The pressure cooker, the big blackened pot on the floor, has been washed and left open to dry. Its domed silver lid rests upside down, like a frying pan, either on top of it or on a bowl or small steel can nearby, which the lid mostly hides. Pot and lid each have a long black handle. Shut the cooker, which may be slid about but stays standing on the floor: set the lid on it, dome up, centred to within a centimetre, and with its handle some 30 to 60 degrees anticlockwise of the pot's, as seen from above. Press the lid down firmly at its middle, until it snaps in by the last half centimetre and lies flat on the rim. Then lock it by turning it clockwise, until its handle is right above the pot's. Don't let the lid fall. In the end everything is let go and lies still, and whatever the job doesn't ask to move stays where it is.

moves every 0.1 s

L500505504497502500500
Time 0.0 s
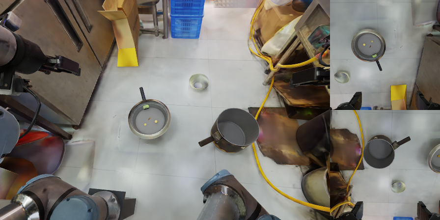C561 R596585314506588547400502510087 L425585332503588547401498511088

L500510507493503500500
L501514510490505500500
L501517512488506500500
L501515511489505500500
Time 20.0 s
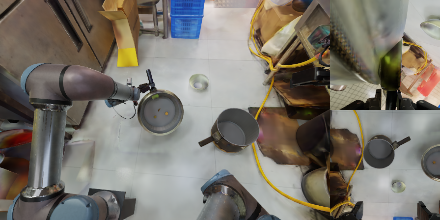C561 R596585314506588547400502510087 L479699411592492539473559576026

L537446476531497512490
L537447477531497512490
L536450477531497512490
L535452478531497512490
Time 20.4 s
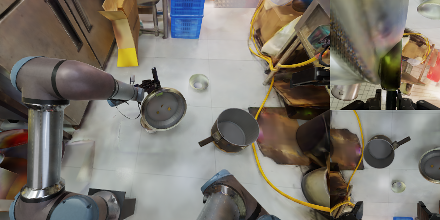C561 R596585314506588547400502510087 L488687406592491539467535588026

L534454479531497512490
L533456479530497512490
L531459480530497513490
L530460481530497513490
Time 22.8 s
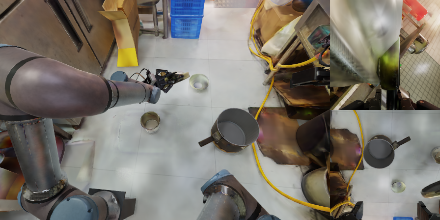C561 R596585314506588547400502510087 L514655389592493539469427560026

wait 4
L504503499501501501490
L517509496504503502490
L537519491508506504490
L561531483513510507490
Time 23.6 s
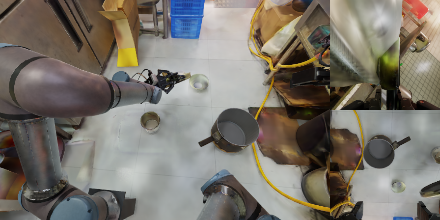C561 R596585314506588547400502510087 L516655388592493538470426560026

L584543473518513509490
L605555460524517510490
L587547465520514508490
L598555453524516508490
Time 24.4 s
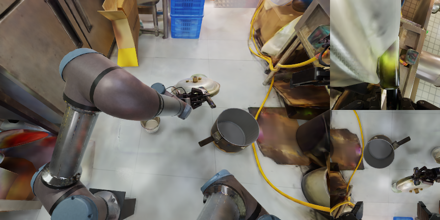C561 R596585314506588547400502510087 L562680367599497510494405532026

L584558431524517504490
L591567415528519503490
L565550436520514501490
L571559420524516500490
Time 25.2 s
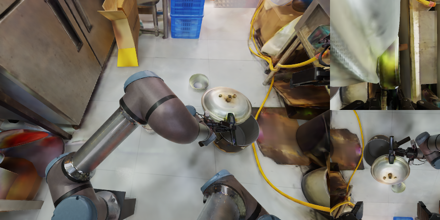C561 R596585314506588547400502510087 L598709329598500482499400493026

L549560409523516497490
L542554416520515497490
L530543434516512497490
L519529455510508498490
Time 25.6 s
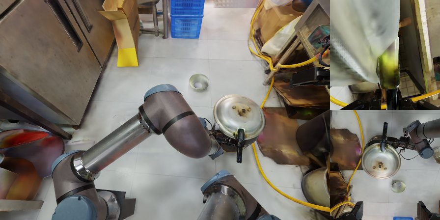C561 R596585314506588547400502510087 L608721309595502470494403476026

L511518473506504499490
L505510486503502499490
L502505493
L501503497
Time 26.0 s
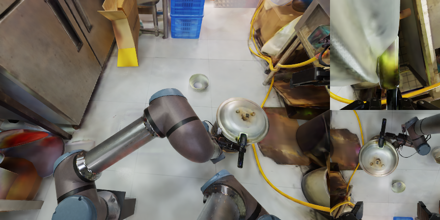C561 R596585314506588547400502510087 L610724304595502467493404473026

L500502499
L500502500
hold
hold
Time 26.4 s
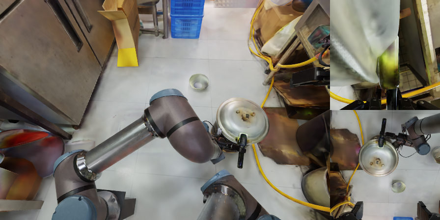C561 R596585314506588547400502510087 L610725304594502467492404473026

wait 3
L501512498
L502536495
L503548492
L503543492
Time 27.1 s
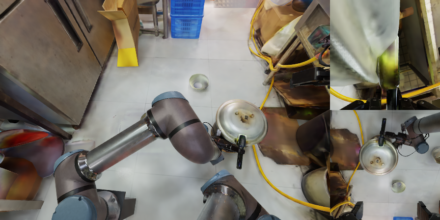C561 R596585314506588547400502510087 L611731303595502467492404473026

L502531494
L501518496
L500509498
L500503499
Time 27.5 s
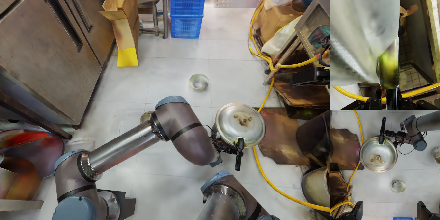C561 R596585314506588547400502510087 L611737302595502467492404473026

hold
L500498500
L500497500
L499497500
L499497501
L500497501
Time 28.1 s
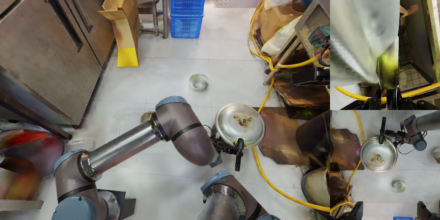C561 R596585314506588547400502510087 L611737301594502467493404473026

L500498501
hold
hold
hold
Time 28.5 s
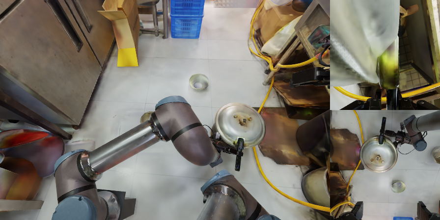C561 R596585314506588547400502510087 L611737302595502467493404473026

hold
hold
L501500500500500500540
L501500500500500500540
L500500500500500500540
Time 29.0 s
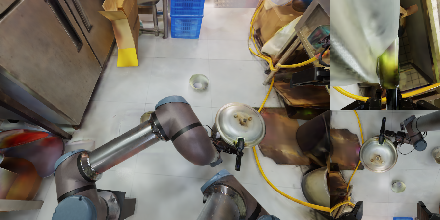C561 R596585314506588547400502510087 L611737302595502467492404473030

L500501500500500500540
L499501499499500500532
L499501499499500500517
hold
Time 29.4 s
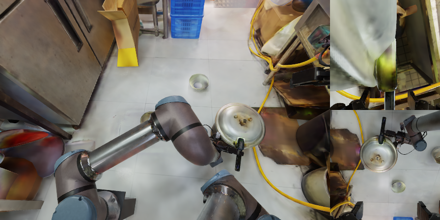C561 R596585314506588547400502510087 L611736302595501467492404473065

L499502499
L499502499
L499502499
hold
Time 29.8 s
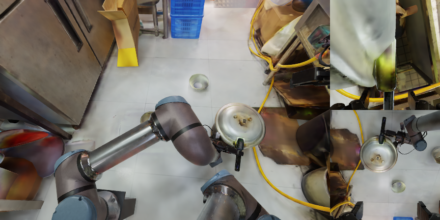C561 R596585314506588547400502510087 L611737302595501467492404474066

hold
hold
hold
hold
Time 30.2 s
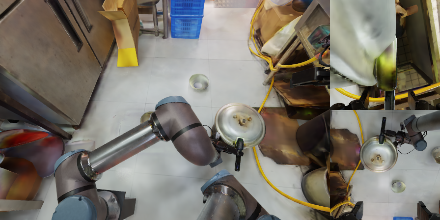C561 R596585314506588547400502510087 L611737302595501467492404474066

L495500502
L489500503
L487499503
L482499503
L481497502
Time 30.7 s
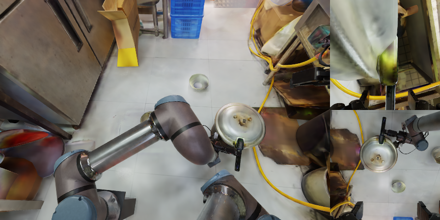C561 R596585314506588547400502510087 L608738302594502467493404474066

L482496502
L480496501
L479495501
L481495500
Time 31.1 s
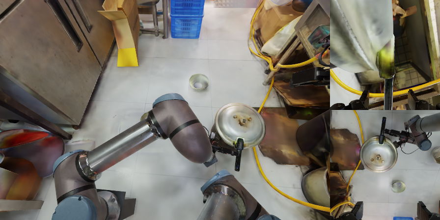C561 R596585314506588547400502510087 L603737302595502467493404474066

L480492500
L480490500
L483489500
L482482501
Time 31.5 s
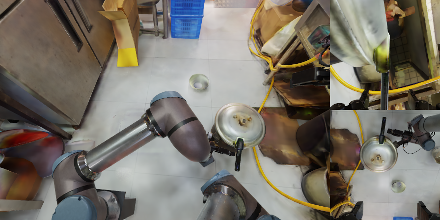C561 R596585314506588547400502510087 L598736302595502467493404474066

L482476501
L482465502
L482456503
L478444506501498500500
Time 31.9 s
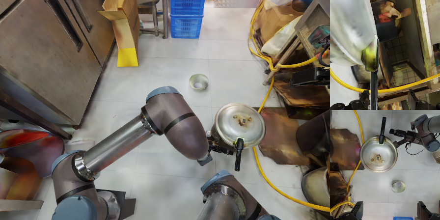C561 R596585314506588547400502510087 L594729302595501467492404474066

L474434509501496500500
L463430514501493500500
L455429517500491500500
L443433520500488500500
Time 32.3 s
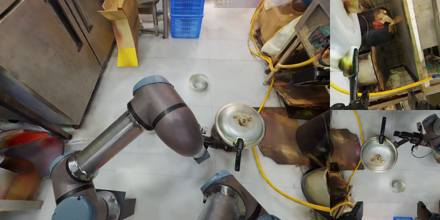C561 R596585314506588547400502510087 L587715304596502471494404473066

L435438522500486500500
L448454518500489500500
L457467514500491499500
L467478511500493499500
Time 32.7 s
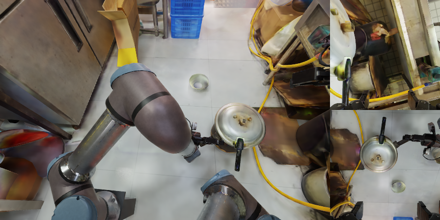C561 R596585314506588547400502510087 L573702309598502481497404473066

L473485509500494499500
L475488509500494500500
L476489508500495500500
L477490508500495500500
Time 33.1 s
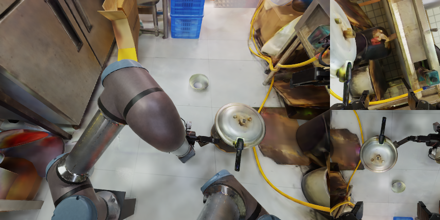C561 R596585314506588547400502510087 L567699311599502486498404473066

L477490508500495500500
L479491507500495500500
L479491508501495499500
L479492508501495499500
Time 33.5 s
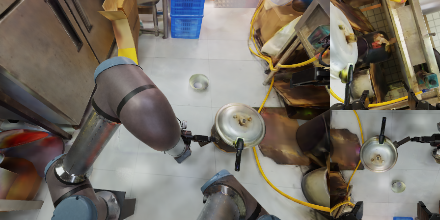C561 R596585314506588547400502510087 L562698312599502489499404473066

L478492508501495499500
L477493508500495500500
L476493508500495500500
L476493508500495500500
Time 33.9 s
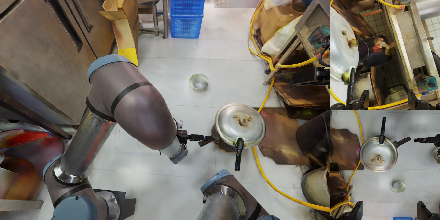C561 R596585314506588547400502510087 L556696314600502494500404472066

L477494508500495500500
L479494507500495500500
L480495507500496499500
L481495506500496499500
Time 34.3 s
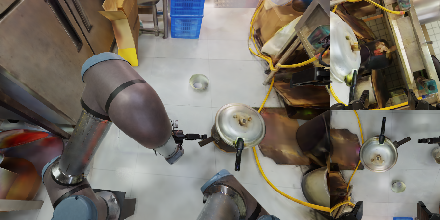C561 R596585314506588547400502510087 L551695316600502497501404472066

L482496506500496499500
L484496506500497500500
L485496505500497500500
L487496505
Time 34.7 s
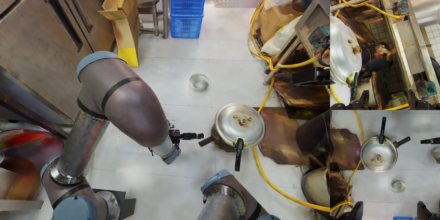C561 R596585314506588547400502510087 L547695317600502500502404473066

L488496504501497500500
L489497504
L490497504
L491497504
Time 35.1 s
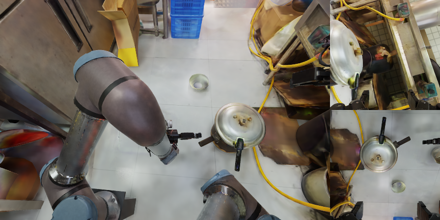C561 R596585314506588547400502510087 L544694317600502502503404472066

L492497504500498499500
L493497503
L494497503
L494498503
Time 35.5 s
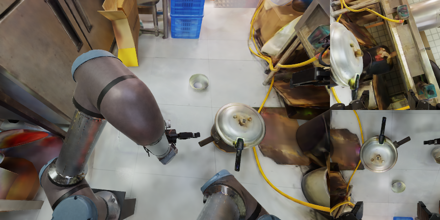C561 R596585314506588547400502510087 L542694318600502503502404472066

L495498503
L495498502500499500500
L495498502
L496498502
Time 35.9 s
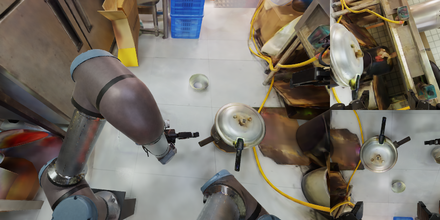C561 R596585314506588547400502510087 L541694319600502504503404473066

L496498502
L496498502500499500500
L496498502
L496498502
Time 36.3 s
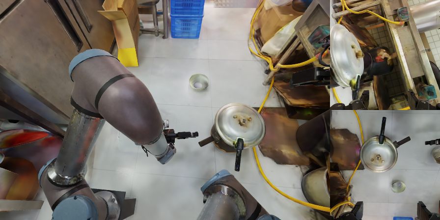C561 R596585314506588547400502510087 L540694319600502504503404473066

L496498502501498500500
L496497502
L496497502
L497497502
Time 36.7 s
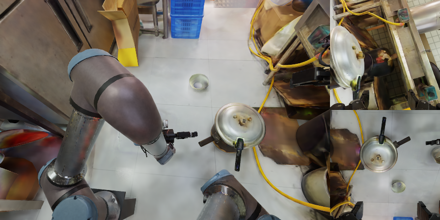C561 R596585314506588547400502510087 L539694319600502506504404472066

L498498501
L499498501
L500498501
L500498501
L500498501
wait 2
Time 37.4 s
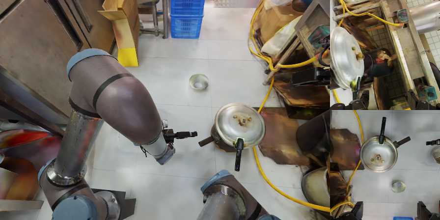C561 R596585314506588547400502510087 L539693319600502506503404472066

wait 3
R503502502
R511509509498501501500
R522521519496501502500
R536537532494502503500
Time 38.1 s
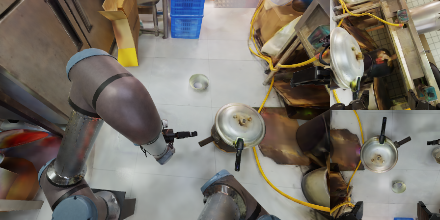C561 R598586315506588547401502510087 L539693319600502506503404472066

R547555545492503504500
R556576556489504505500
R560598565487504506500
R546582552489504505500
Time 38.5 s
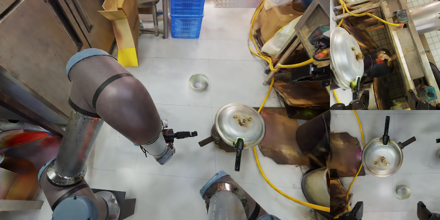C561 R610600326504592540401499513087 L539693319600502506503404472066

R544599555488504505500
R540616555487504504500
R530597544490503503500
R527617545488504503500
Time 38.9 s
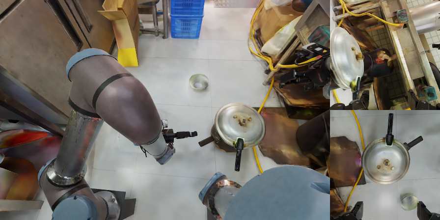C561 R622627340501596529401496516087 L539693319600502506503404472066

R520635543486504503500
R514611533489503502500
R507629531487503502500
R500640525487503501500
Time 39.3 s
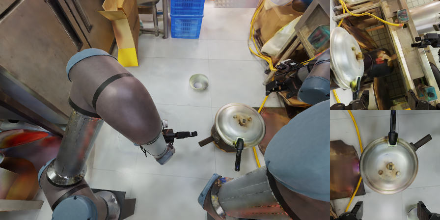C561 R626656349500598520402496520087 L539693319600502506503404472066

R497613517489503501500
R491623512489503500500
R486626505488503500500
R481629499488503500500
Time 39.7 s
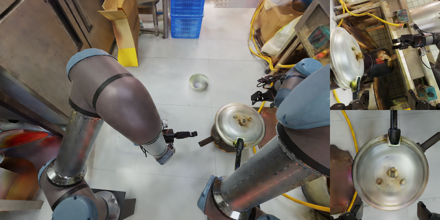C561 R625682353499599511403497522087 L539693319600502506503404472066

R484601497491502500500
R483592493492502500500
R484576491493501499500
R486560492494501499500
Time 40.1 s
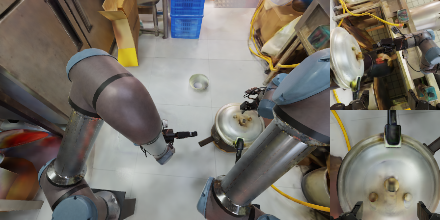C561 R621707352499600503403499524087 L539693319600502506503404472066

R490542494496501499500
R493525496
R496514497
R498507498
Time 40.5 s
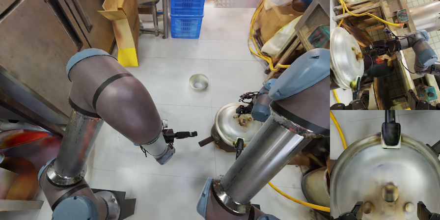C561 R619717351500600500403500525087 L539693319600502506503404472066

R499504499
R499502499
hold
hold
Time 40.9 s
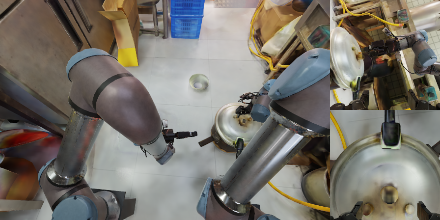C561 R619717351500600500403500525087 L539693319600502506503404472066

hold
hold
R500502497500500500478
R499505495500500500478
R498507492500500500478
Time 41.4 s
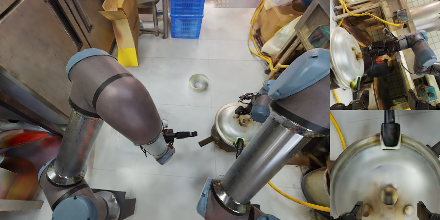C561 R618718350500600500403500525081 L539693319600502506503404472066

R499507493
R500509494500500500491
R500511496
R501513498
